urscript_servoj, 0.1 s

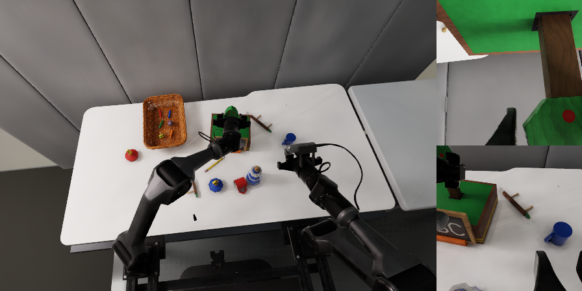R joints 14 52 -19 -58 11 65, 274 -258 216, 84 6 -54, 5 -100 -3, 28. L joints -49 132 -103 73 38 90, 487 -72 152, 83 -10 -55, 13 99 3, 68. Camera -80 21 982, 47 -3 -88, -9 -100 -1
servoj([0.2511, 0.9140, -0.3267, -1.0128, 0.1986, 1.1290]) # right
rq_move(182) # right
servoj([-0.8543, 2.3008, -1.8044, 1.2826, 0.6655, 1.5646]) # left
rq_move(82) # left

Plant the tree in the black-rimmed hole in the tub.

rq_move(180) # right
servoj([-0.8505, 2.3052, -1.8023, 1.2729, 0.6594, 1.5691]) # left
rq_move(45) # left
